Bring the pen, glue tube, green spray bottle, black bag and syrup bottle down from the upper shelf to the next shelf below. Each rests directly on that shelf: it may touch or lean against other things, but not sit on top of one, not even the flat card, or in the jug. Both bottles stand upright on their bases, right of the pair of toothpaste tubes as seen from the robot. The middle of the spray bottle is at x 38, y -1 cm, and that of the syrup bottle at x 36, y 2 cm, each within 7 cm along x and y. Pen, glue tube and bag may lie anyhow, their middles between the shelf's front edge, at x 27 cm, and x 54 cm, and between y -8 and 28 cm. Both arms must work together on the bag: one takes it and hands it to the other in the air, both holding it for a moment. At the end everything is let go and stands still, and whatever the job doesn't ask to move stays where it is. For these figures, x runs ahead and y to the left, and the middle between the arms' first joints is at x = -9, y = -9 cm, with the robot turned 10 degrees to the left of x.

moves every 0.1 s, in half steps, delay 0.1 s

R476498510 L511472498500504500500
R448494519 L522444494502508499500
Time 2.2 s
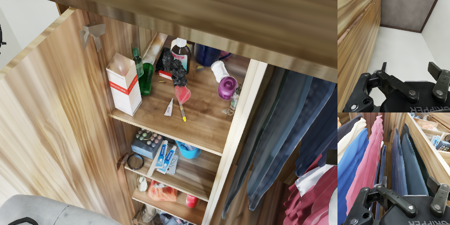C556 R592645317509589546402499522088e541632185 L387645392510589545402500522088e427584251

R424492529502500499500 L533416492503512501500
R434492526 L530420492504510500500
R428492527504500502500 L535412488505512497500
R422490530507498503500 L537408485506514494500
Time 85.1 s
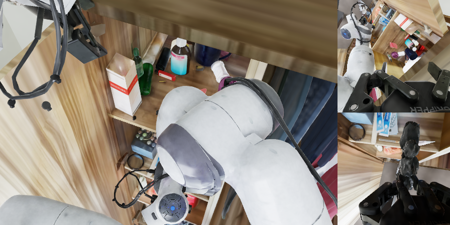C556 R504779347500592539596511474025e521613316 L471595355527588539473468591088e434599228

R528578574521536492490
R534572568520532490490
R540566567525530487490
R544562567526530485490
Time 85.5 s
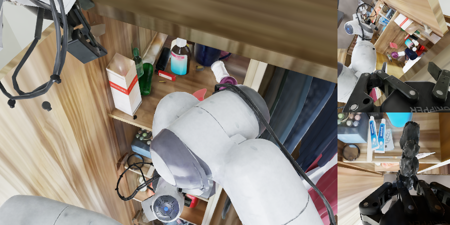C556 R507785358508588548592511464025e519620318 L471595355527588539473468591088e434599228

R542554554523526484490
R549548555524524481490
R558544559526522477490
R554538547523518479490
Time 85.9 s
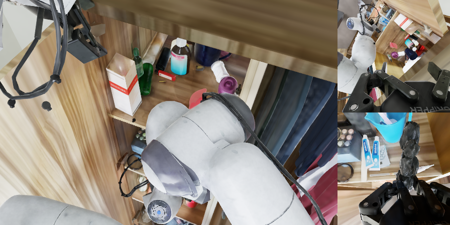C556 R513790368520579558588510455025e514627319 L471595355527588539473468591088e434599228

R561538548523518477490
R569536550526520473490
R560532541521518476490
R562534542522518475490
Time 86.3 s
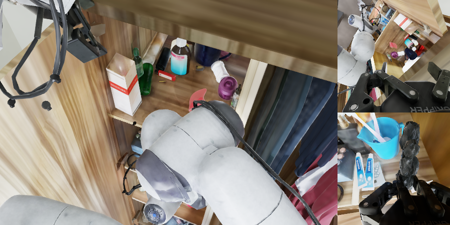C556 R522791378535566566585507448025e511634318 L471595355527588539473468591088e434599228

R568536548523518472490e470588492
R560532539521516476490e474580492
R560536539521516476490
R560536539521516476490
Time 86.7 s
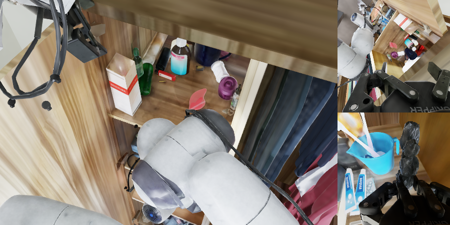C556 R530792385546554571582504444025e509642318 L471595355527588539473468591088e434599228

R562536538521516476490
R559538537520516479490
R546536522514512485490
R540538516511510487490
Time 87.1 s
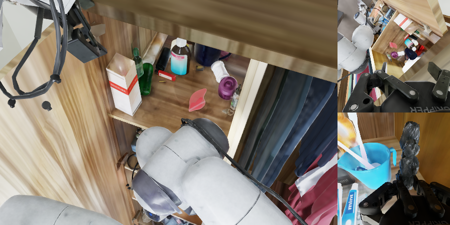C556 R536793392553543573580503440025e508650319 L471595355527588539473468591088e434599228

R538534510509510488490
R536530506507510489490
R532536502504510491490
R527540498503510493490
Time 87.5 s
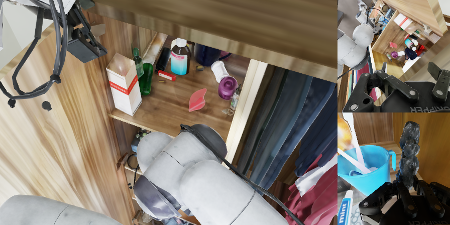C556 R539795396556536574579502439025e508656319 L471595355527588539473468591088e434599228

R525542495501508495490
R525544492500508496490
R526544489500508496490
R525544487500508496490
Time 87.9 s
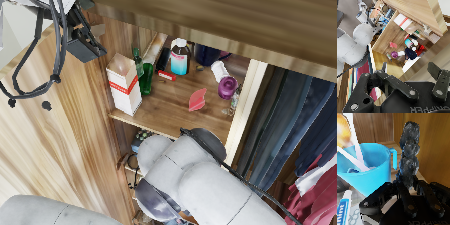C556 R539797397557535574579503439025e508659319 L471595355527588539473468591088e434599228

R525540487498510497490
R524536486498510497490
R526530485498510497490
R526528485498510497490
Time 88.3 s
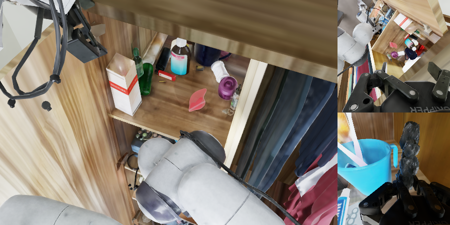C556 R539799397557535575579502439025e508662319 L471595355527588539473468591088e434599228

R527526484498510497490
R527526484498510497523
R522524487499506498523
R513518490499504498523
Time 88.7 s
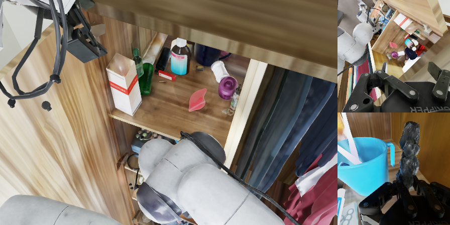C556 R541801396559534573577501437031e509664319 L471595355527588539473468591088e434599228

R507514491498502501517
R500506496498502501505
R496498500
R496494500
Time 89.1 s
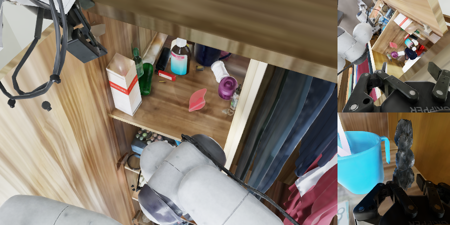C556 R542803395560535572577501436048e509666319 L471595355527588539473468591088e434599228

R498494501
R499494498
R501494497
R499494498
R499494498
R501494497
R501494497
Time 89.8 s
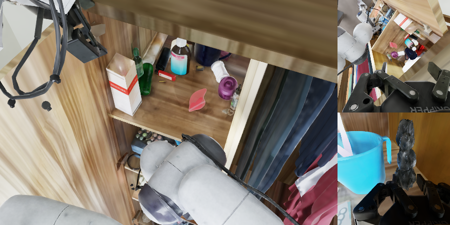C556 R542803395560535572577501436048e509666319 L471595355527588539473468591088e434599228

R502496496
R502496496
R502498496
R502498496
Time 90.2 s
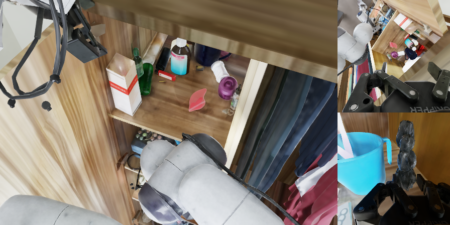C556 R542803395560535572576501435048e509665319 L471595355527588539473468591088e434599228

hold
hold
hold
hold
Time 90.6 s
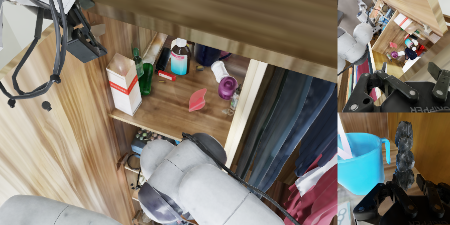C556 R542802395561535571576500435048e509664319 L471595355527588539473468591088e434599228

hold
R488496491500498500500
R477492481498496501500
R468486470497494502500
R463480466495492503500
R458472460495490503500
R454470458494488506500
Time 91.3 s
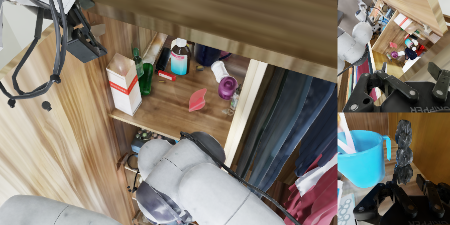C556 R538801390559538571577500436048e508660318 L471595355527588539473468591088e434599228

R449464449488490507500
R445460442482494509500
R448456440471500510500
R455454441464506510500
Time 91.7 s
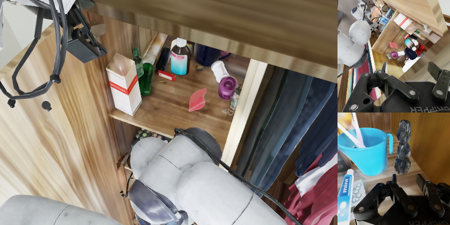C556 R530798381556547569579497438048e506651317 L471595355527588539473468591088e434599228

R470454446457514509500
R483458452454518509500
R493464460454522509500
R496470463454522509500
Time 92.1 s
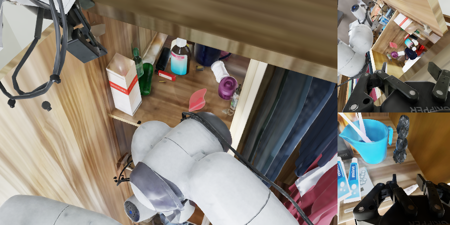C556 R524792374557561555575488435048e509639318 L471595355527588539473468591088e434599228

R496470458454520509500
R495468452455520510500
R492450435454512513505
R488432421456506517505
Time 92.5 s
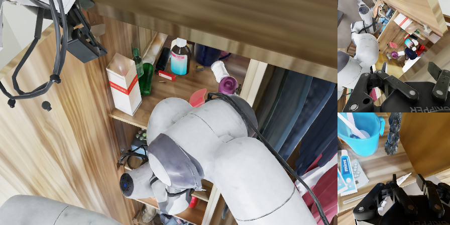C556 R523787368559574532569475432048e519629323 L471595355527588539473468591088e434599228

R491412410466496518511
R494398404476490519507
R499392401488482519513
R501388400495476519508
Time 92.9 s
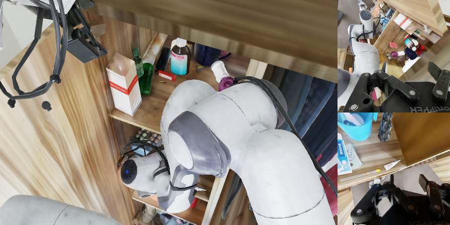C556 R520775354549585519574471439059e528612320 L471595355527588539473468591088e434599228

R502384406505468520514
R502380410511464522508
R502378410516462523515
R499374412519462524508
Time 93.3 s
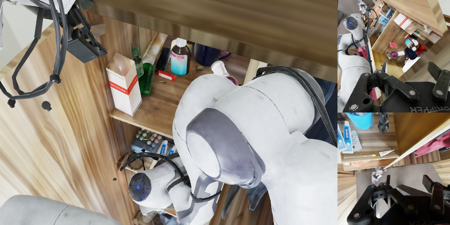C556 R520760339535589527586480453074e535595307 L471595355527588539473468591088e434599228

R494372413522462524515
R492370416523462526509
R490402448518474519508
R492432479516484511500
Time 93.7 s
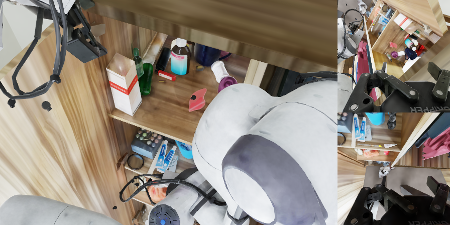C556 R520744324519591538595493469089e543581291 L471595355527588539473468591088e434599228

R490462506511492507500
R482482517509496507500
R479494519506498506500
R479498519505498504500
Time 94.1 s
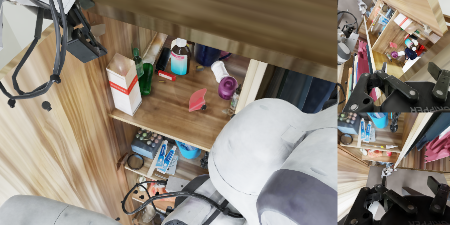C556 R521740322517590541596495471089e547576282 L471595355527588539473468591088e434599228

R479498519505498504500
R481500516
R490502511
R496504505
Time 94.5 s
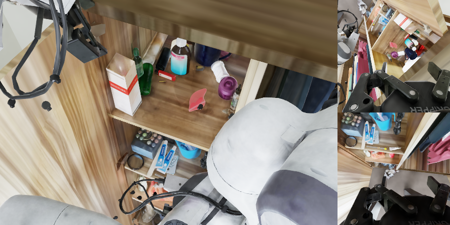C556 R519739324515589543596498472089e547576282 L471595355527588539473468591088e434599228

R503506501
R503506498
R503506498
R502506499
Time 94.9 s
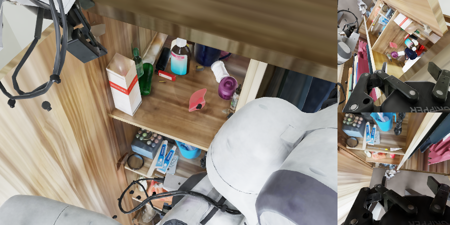C556 R518739324515589543596498472089e547577282 L471595355527588539473468591088e434599228

hold
hold
hold
hold
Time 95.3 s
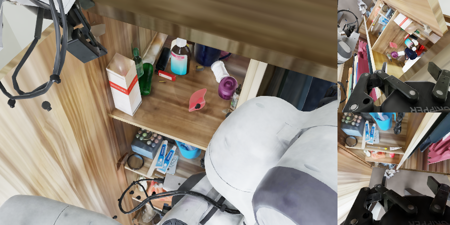C556 R518740324515589543596497472089e547577283 L471595355527588539473468591088e434599228

R499496505e502498496
R490488515504502502500e508496493
R480476533507502508500e512494488
R466458553513504513500e519490482
R456438575519504517500e528486472
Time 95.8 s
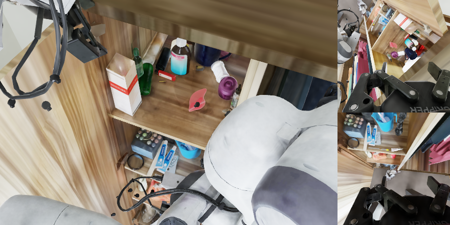C556 R516739327514589544596499471089e547577283 L471595355527588539473468591088e434599228

R449416598524506521500e535482458
R449390617530506524500e542478445
R451366632536506525500e542476431
R454344642540506525500e539476416
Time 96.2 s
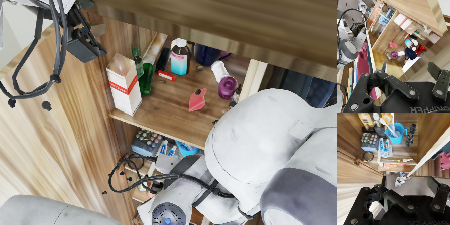C556 R508730341507584554594512469089e549576281 L471595355527588539473468591088e434599228

R460326645545506525500e529478408
R472310649549506520500e517482399
R489300649551506516500e498488394
R499294643553506510500e480494393
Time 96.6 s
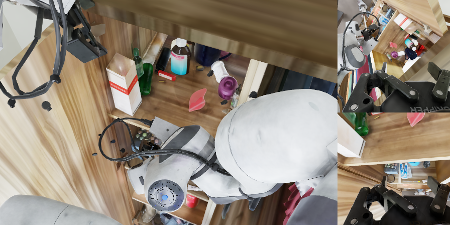C556 R500706364499570571590531470089e553573272 L471595355527588539473468591088e434599228

R506294631552504506500e462502393
R511300619553504499500e441510398
R515312607551502493500e423518406
R517330595547502486500e406528416
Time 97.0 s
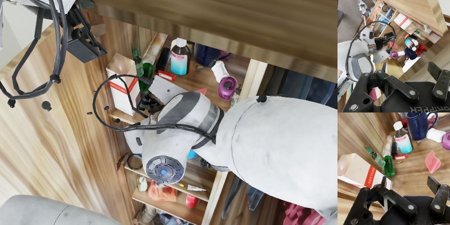C556 R498673389499546589588543479089e548574260 L471595355527588539473468591088e434599228

R516356586543502479500e389538431
R517384579538502475500e376548448
R514418575533502469500e366558466
R515454572526502466500e359566486
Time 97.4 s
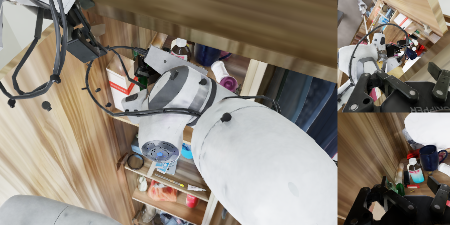C556 R499655401501528596590541487089e538577255 L471595355527588539473468591088e434599228

R518490573518504464500e356576504
R522524573512504462500e358584524
R530554573505504462500e363590540
R537582574501504462500e371594553
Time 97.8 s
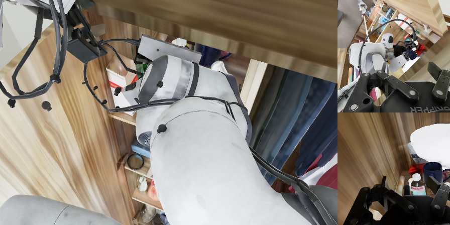C556 R500651412504518598595529491089e523583258 L471595355527588539473468591088e434599228

R543602572496506465500e382598563
R548616569493508469500e394598572
R551624563490508471500e408596576
R553626557487506475500e421592575
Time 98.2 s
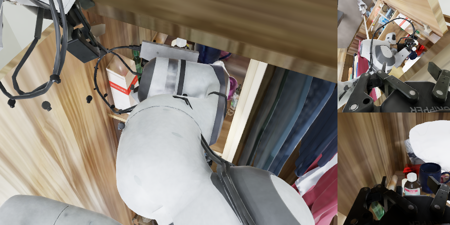C556 R504664421508518598598516489089e511592266 L471595355527588539473468591088e434599228

R552620548487506478500e434586569
R550606540487506482500e446576562
R543588533489506486500e458566551
R533566524491504489500e467552538
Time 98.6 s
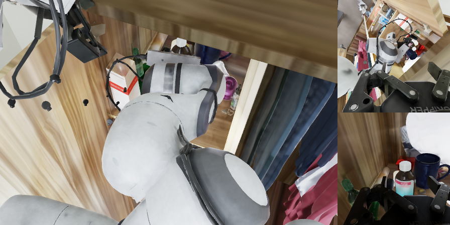C556 R510678427511522597599507487089e505600275 L471595355527588539473468591088e434599228

R525546518493504492500e473542525
R519534512496502493500
R517526509496502493500
R517526509497504495500
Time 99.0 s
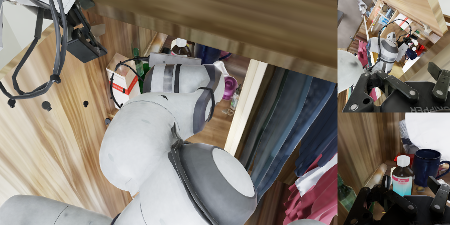C556 R511682428512524596599505487089e503603278 L471595355527588539473468591088e434599228

R518526508497504495500
R518526508497504495500
R517522509497504495500
R511518507
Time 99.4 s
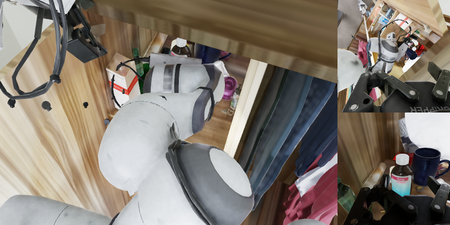C556 R513684429513525596599504486089e502604279 L471595355527588539473468591088e434599228

R506510506
hold
hold
R499494498
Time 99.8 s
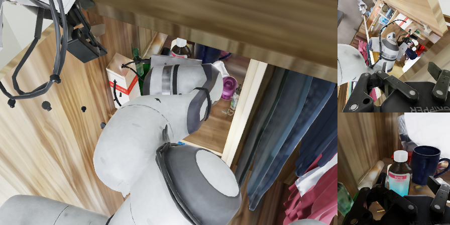C556 R513686430514525596599502486089e500607279 L471595355527588539473468591088e434599228

R501494497
R502494496
R502496496
R502496496
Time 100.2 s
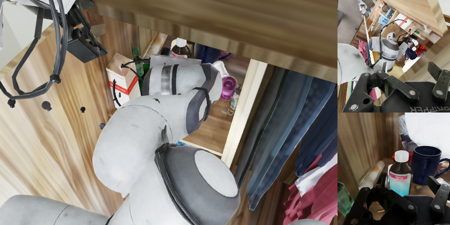C556 R513686430514525596599502486089e500607279 L471595355527588539473468591088e434599228

R502496496
R502496496
R501496495
R501498495
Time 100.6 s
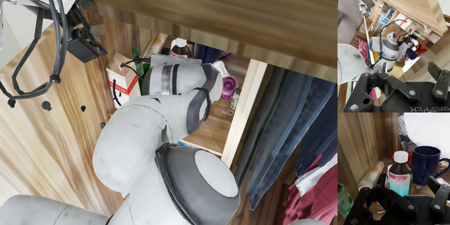C556 R513685430514525596599503485089e500607279 L471595355527588539473468591088e434599228

R500498496
R500498496
R501500495
R501500495
R501502495
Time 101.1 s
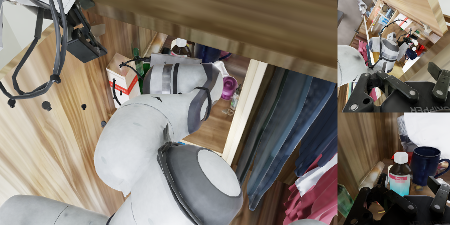C556 R513685430514525596599503485089e501606279 L471595355527588539473468591088e434599228

hold
hold
hold
hold
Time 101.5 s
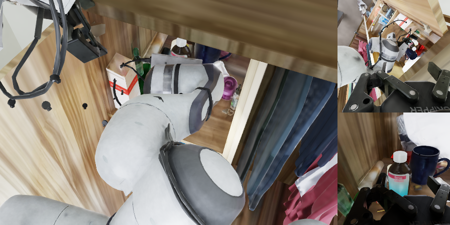C556 R513685429514526596599503485089e501606279 L471595355527588539473468591088e434599228

hold
hold
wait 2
R496510516495490499500
R489522532486480497500
